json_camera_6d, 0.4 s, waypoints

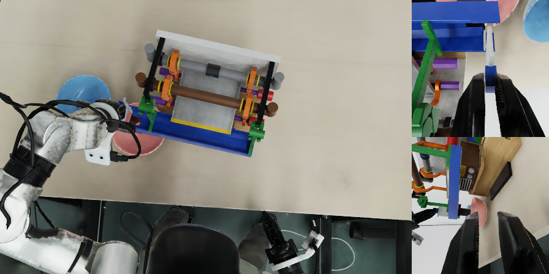R 127 170 823, -35 -87 36, 24 28 93, 17. L -176 -54 780, 13 -25 96, -97 -22 7, 10. Camera 940, 0 -26 -97
{"right": {"position": [0.127, 0.170, 0.823], "rotation": [0.904, -0.413, -0.109, 0.241, 0.283, 0.928], "gripper": 0.017}, "left": {"position": [-0.176, -0.054, 0.780], "rotation": [-0.194, 0.943, 0.269, -0.973, -0.220, 0.071], "gripper": 0.010}}

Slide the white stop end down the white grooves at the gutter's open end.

{"right": {"position": [0.126, 0.170, 0.823], "rotation": [0.904, -0.414, -0.108, 0.241, 0.283, 0.928], "gripper": 0.017}, "left": {"position": [-0.177, -0.052, 0.782], "rotation": [-0.193, 0.945, 0.265, -0.973, -0.219, 0.071], "gripper": 0.000}}
